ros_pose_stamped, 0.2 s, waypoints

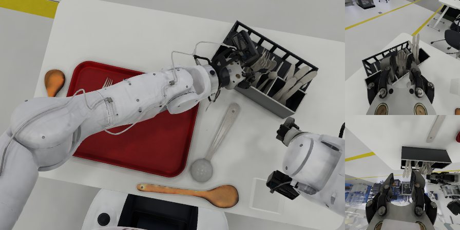R 375 -279 231, 36 -13 -92, 27 96 -3, 44. L 540 -175 184, 52 -80 -30, -81 -58 12, 25. Camera 227 -11 998, 16 4 -99, 22 -98 0
right_pose: {position: {x: 0.3746, y: -0.2794, z: 0.2314}, orientation: {x: 0.131, y: 0.972, z: -0.042, w: 0.189}}
right_gripper: {position: 0.0444}
left_pose: {position: {x: 0.5401, y: -0.1754, z: 0.1841}, orientation: {x: 0.733, y: -0.336, z: 0.501, w: 0.314}}
left_gripper: {position: 0.0253}

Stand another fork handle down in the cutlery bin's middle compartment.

right_pose: {position: {x: 0.3745, y: -0.2793, z: 0.2314}, orientation: {x: 0.131, y: 0.972, z: -0.042, w: 0.189}}
right_gripper: {position: 0.0452}
left_pose: {position: {x: 0.5401, y: -0.1756, z: 0.1845}, orientation: {x: 0.732, y: -0.337, z: 0.501, w: 0.315}}
left_gripper: {position: 0.0453}
